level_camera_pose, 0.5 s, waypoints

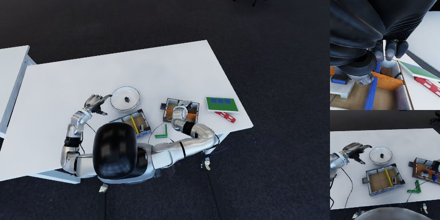R 106 772 432, 26 96 -6, -20 -1 -98, 20, tips -11 -80 132, -11 -113 130, 0 -81 80, 14 -82 76, 29 -85 72. L -315 711 444, 38 85 35, 26 -46 85, 84, tips -17 39 136, -20 146 128, 0 80 79, 14 84 74, 31 84 74. Camera 831, 0 87 50, 100 0 0
R526693358526596494480499402020t500500500i500500500m500500500r500500500l500500500 L421678361538585535526454585084t500500500i500500500m500500500r500500500l500500500

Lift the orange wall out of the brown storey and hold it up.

R527697358525597494480499402016 L421678361538585535526454585087t500501500
